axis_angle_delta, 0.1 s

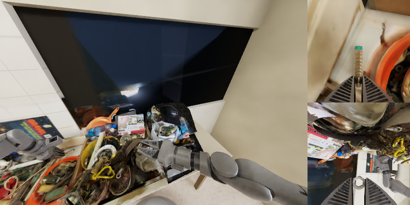R 331 90 289, 40 89 -23, -92 39 -10, 23. L 425 710 43, 32 4 -95, -74 -62 -27, 13. Base. Camera 51 24 711, 86 0 -50, 0 -100 0

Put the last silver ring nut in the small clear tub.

right position: -0.5 0.1 -0.7; rotation: -0.76 0.61 0.23 1.7; gripper: 1.8
left position: 0.3 0.1 -0.4; rotation: 0.10 -0.94 0.33 0.1; gripper: 0.0
base: 0.0 0.0 0.0
